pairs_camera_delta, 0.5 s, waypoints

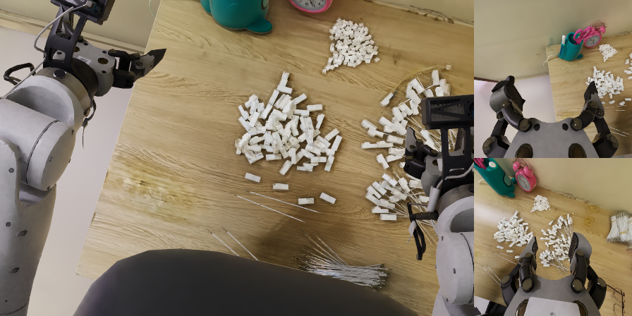R 274 -36 852, -1 -64 77, 100 -7 -5, 64. L -162 -171 842, 30 -63 71, 92 38 -5, 121. Camera 1041, 0 -18 -98

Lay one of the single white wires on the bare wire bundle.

R: position x=-115 y=+57 z=+63 rotation rx=-18.3 ry=+5.9 rz=-29.8 grip=-55
